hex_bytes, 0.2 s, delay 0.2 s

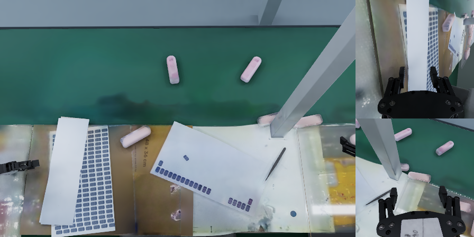R 433 817 254, -31 60 74, 91 -2 40, 70. L -416 996 225, 79 55 29, 58 -82 -3, 44. Camera 1052, 0 94 34, 100 0 0

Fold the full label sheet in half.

80080080080080080000082D8667748737F581B322
